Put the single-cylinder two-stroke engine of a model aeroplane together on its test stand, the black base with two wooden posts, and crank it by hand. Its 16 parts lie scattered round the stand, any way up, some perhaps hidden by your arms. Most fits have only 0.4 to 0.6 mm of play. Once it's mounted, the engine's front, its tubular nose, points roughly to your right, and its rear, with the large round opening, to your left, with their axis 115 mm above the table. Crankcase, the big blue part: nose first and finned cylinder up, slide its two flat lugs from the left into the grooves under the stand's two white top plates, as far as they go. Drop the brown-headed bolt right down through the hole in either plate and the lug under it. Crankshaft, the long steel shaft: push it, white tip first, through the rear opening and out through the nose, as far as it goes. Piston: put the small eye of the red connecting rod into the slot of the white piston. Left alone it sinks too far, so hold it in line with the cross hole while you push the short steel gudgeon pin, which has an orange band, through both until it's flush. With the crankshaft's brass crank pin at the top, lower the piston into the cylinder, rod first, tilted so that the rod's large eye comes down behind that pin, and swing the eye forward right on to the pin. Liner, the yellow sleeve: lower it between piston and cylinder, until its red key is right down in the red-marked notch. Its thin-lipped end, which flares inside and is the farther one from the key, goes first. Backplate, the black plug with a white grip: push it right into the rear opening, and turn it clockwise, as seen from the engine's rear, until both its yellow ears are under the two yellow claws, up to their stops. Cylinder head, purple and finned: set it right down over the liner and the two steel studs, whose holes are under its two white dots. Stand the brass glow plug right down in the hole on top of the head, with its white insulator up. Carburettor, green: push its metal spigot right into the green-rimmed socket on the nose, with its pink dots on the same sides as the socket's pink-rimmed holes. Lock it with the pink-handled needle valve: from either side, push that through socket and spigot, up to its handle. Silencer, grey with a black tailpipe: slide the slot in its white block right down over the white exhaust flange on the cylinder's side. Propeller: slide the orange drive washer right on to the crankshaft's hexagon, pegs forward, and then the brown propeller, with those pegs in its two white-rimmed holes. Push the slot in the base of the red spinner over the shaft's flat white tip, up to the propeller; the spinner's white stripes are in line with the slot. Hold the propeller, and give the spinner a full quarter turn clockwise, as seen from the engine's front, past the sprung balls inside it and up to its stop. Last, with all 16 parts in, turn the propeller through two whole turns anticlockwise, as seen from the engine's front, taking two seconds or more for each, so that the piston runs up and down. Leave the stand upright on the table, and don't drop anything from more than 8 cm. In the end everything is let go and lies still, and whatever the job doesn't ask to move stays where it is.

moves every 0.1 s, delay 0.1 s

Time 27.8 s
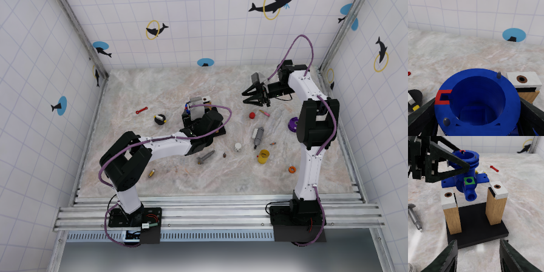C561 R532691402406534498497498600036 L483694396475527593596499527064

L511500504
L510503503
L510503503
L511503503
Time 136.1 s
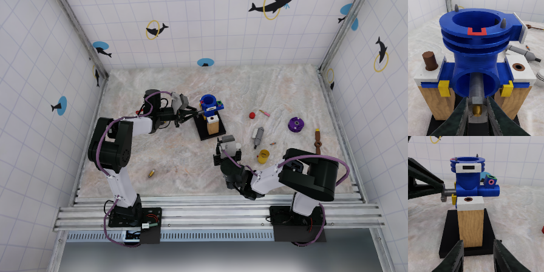C561 R509701363481511597598497520026 L487702395593525527528498404016

L503499502
L502499501
L501499501
hold
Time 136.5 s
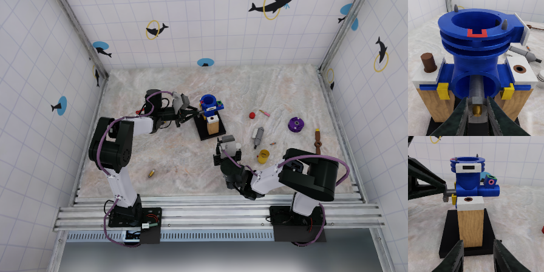C561 R509701363481511597598497520026 L488702395593525527528498404016

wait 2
L501499502
L503499502
L504499502
L504500501
L504500501
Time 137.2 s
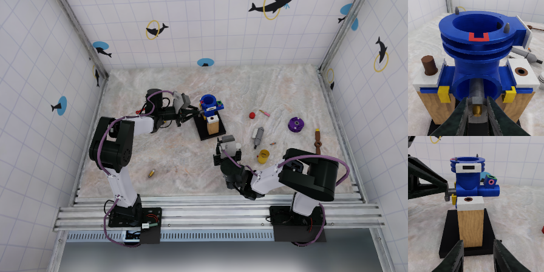C561 R509701363481511597598497520026 L489702396593525527528498404016

L503500502
L504500502
L504500502
L504500501
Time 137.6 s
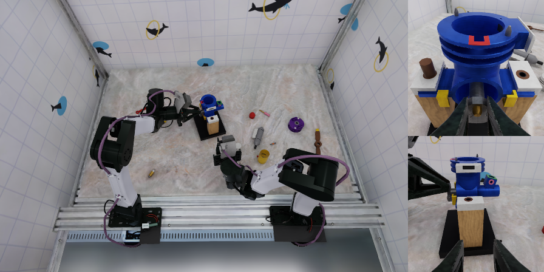C561 R509701363481511597598497520026 L490702396593525527528498404016

L504500501
L504500501
L504500502
L504500502
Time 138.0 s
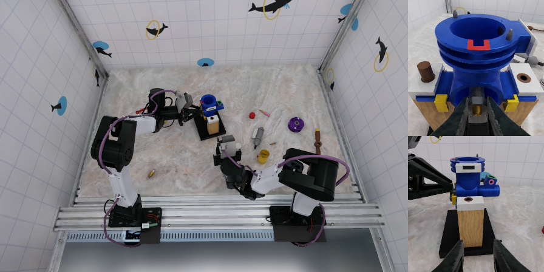C561 R509701363481511597598497520026 L491702396593525527528498404016

L503500501
L502500501
hold
hold
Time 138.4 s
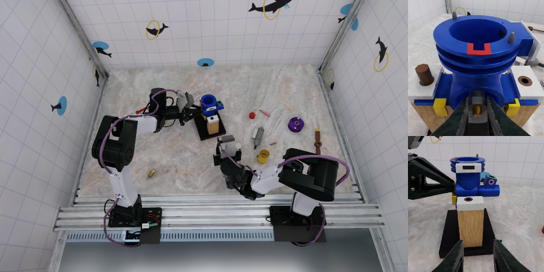C561 R509701363481511597598497520026 L492702397593525527528498404016

hold
L500500500500500499514
L500500500501500499507
L500501500500500499505
L500504498
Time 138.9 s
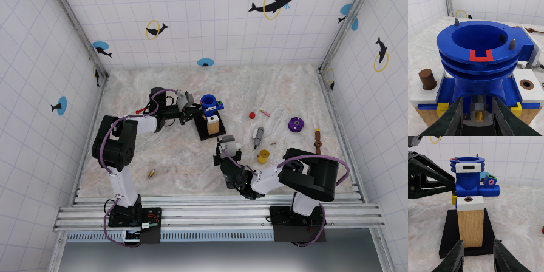C561 R509701363481511597598497520026 L492701397593524527528500404024

L499506497
L499506497497500501500
L500506497
L499506497
L499506497
L499506497
L500506497
L500505498
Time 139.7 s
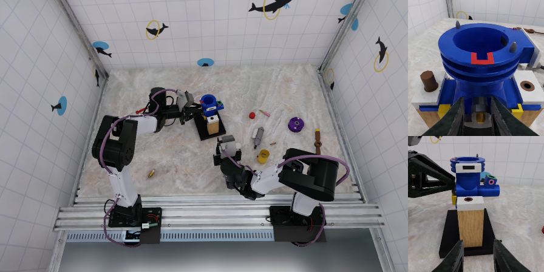C561 R509701363481511597598497520026 L492701398593523528528500404023

L500505498
L499503498
L499502499
hold
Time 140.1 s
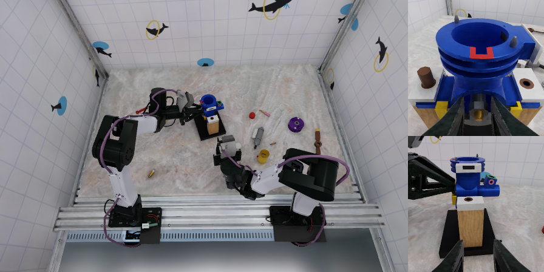C561 R509701363481511597598497520026 L492702397593524527528498404023

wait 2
L494497499502500499500
L489494499504501498500
L487494499505501496500
L488492500508501494500
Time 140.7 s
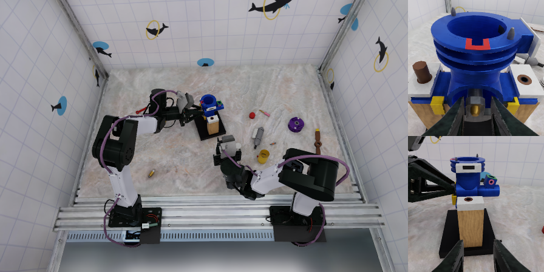C561 R509701363481511597598497520026 L492703396593525526528497404023

L489494501510501491492
L493496501510501490492
L495498502508501491486
L496496502506501492488
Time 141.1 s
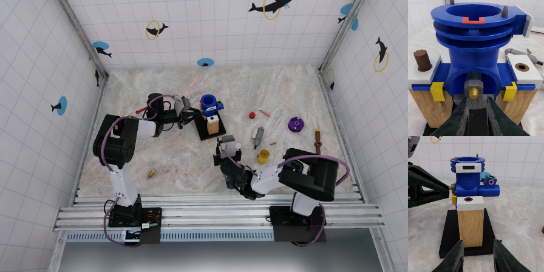C561 R509701363481511597598497520026 L490706395594519527528498404012

L496492503506500493492
L495494502505500494500
L494497501504500495500
L494498501503500496500
